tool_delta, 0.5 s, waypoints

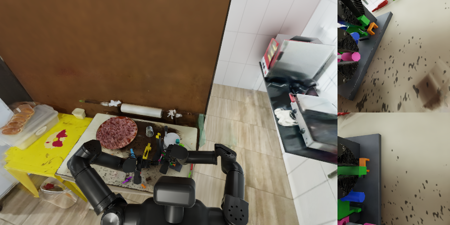R 47 1140 556, 10 97 23, -91 0 42, 14. L -70 1142 545, 62 70 37, -78 50 36, 15. Camera 1207, 1 73 68, 100 -2 0

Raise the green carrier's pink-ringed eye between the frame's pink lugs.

R500500500500500500486 L496500502500500500485
